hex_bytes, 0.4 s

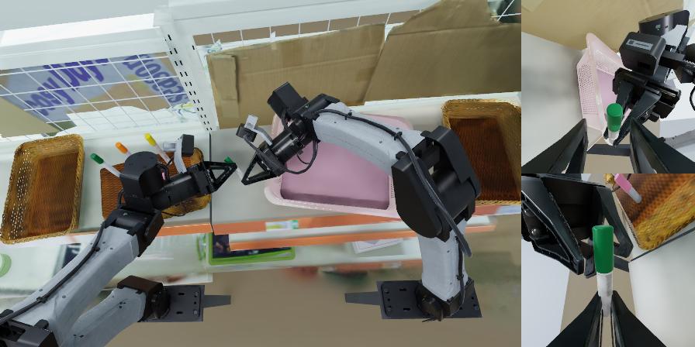R -76 627 248, -78 39 -49, -3 77 64, 11. L -121 608 264, 79 33 51, 50 -84 -23, 43. Camera 760, -7 92 38, 100 7 0

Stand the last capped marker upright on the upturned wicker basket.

8048018027FF8037F7FFF8067FF829809800807AC9
